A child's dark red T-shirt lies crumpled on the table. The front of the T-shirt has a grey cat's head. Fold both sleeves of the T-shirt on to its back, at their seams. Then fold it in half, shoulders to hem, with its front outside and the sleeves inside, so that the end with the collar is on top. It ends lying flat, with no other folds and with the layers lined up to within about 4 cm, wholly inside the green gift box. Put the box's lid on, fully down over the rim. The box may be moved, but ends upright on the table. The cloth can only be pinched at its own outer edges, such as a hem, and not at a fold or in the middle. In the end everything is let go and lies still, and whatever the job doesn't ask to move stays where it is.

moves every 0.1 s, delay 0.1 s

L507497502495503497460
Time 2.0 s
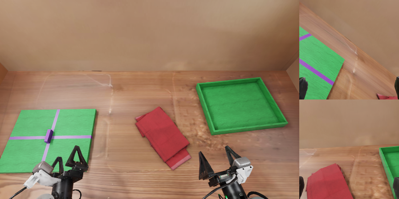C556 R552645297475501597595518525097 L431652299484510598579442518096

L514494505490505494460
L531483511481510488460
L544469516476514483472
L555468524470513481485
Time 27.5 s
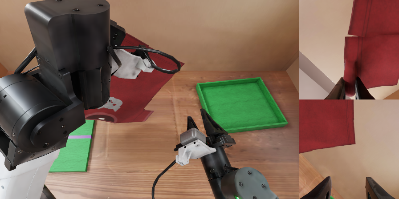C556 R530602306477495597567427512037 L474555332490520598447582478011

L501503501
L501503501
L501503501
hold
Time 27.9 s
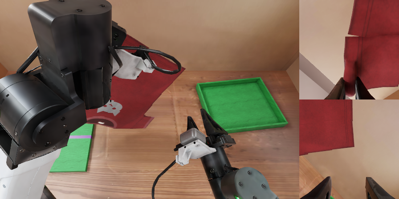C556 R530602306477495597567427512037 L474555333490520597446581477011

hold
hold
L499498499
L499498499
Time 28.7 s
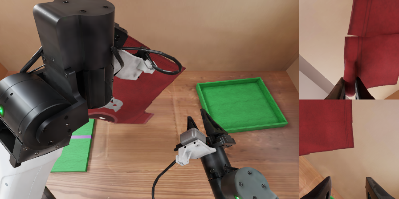C556 R530602306477495597567427512037 L474556333490521597446581477011

L499498499
hold
hold
hold
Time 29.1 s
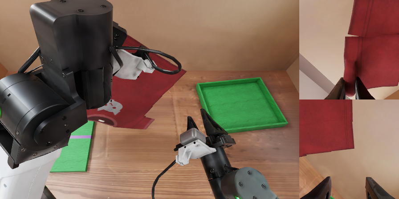C556 R530602306477495597567427512037 L474556333490520597446581477011

hold
hold
hold
hold
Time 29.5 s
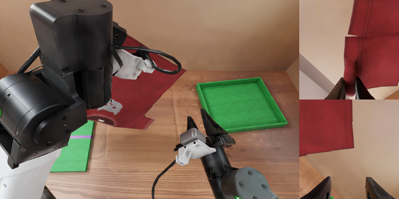C556 R530602306477495597567427512037 L474555333490520597446581477011

hold
hold
hold
hold
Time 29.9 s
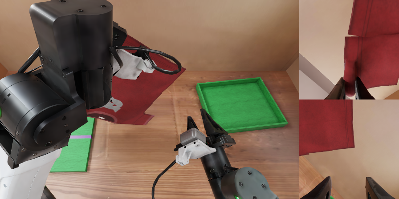C556 R530602306477495597567427512037 L474555333490520597446581477011

hold
hold
hold
hold
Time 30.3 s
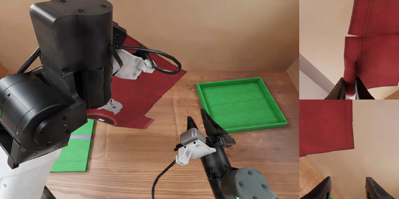C556 R530602306477495597567427512037 L474555333490520597446581477011

hold
hold
hold
hold
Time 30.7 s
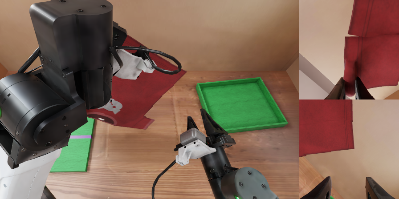C556 R530602306477495597567427512037 L474555333490520597446581477011

hold
hold
hold
hold
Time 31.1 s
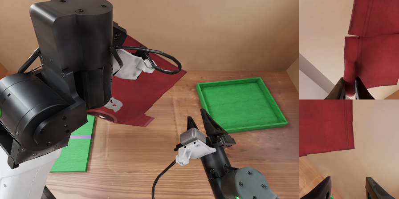C556 R530602306477495597567427512037 L474555333490520597446581477011

hold
hold
hold
hold
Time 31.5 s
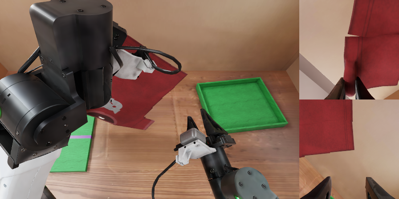C556 R530602306477495597567427512037 L474555333490520597446581477011

hold
hold
hold
hold
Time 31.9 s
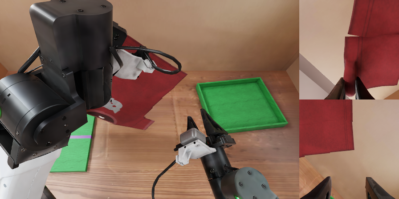C556 R530602306477495597567427512037 L474555333490520597446581477011

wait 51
R497499507501503499500
R493498515501505498500
R486499533501511495500
R482497547502516492500
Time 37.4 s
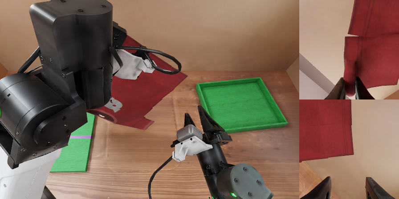C556 R527600309478493597568427510037 L474555333490520597447581477011

R484497552502517491500
R488500551501517490500
R498495542501513493500
R505493537501509496500
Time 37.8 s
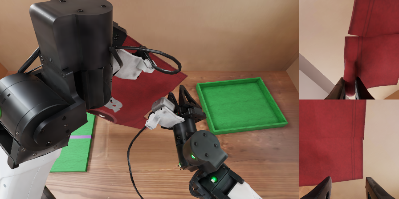C556 R517600328491492599563422500037 L474555333490520597447581477011

R510494527501506497500
R508495519501503498500
R504497514
R503497513
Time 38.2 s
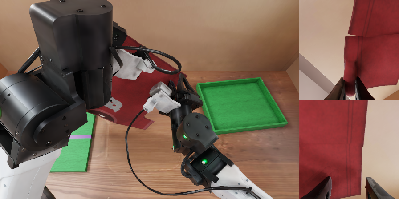C556 R519599334496492600562422496037 L474555333490520597447581477011

R502498513
R502498512
R502499509
R502499507
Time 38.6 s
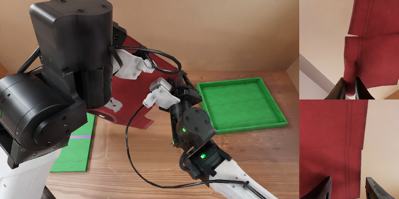C556 R519599337496492600562422496037 L474555333490520597447581477011

R503499505
R503499505
R503499505
R503499505
